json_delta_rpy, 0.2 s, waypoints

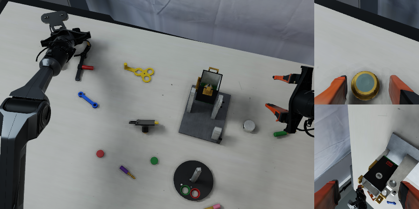R 492 -241 202, 51 58 -64, -76 -5 -65, 70. L 652 444 27, 69 35 -64, 45 -89 0, 48. Camera 68 -32 895, 41 10 -91, 25 -97 0

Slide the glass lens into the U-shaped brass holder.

{"right": {"position": {"x": -0.2, "y": 0.5, "z": 0.7}, "rotation": {"roll": -0.1, "pitch": -0.1, "yaw": -0.3}, "grip": 0.69}, "left": {"position": {"x": 3.2, "y": 5.3, "z": -4.0}, "rotation": {"roll": 0.3, "pitch": 0.6, "yaw": 0.8}}}
